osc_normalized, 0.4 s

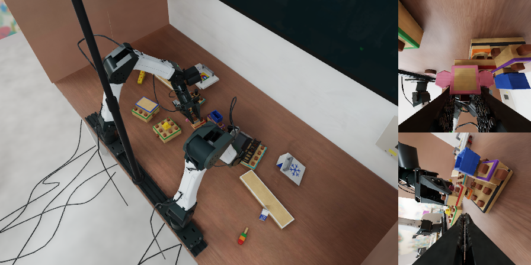R 334 -49 69, 15 93 -34, 31 -37 -88, 0. L 331 54 89, -4 -71 -70, 99 -10 4, 31. Camera -168 -549 1070, 38 44 -81, 76 -65 0

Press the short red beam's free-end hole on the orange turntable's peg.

[0.000, 0.000, 0.000, 0.000, 0.000, 0.000, 1.00, -0.040, -0.001, -0.023, 0.005, 0.043, 0.008, 1.00]
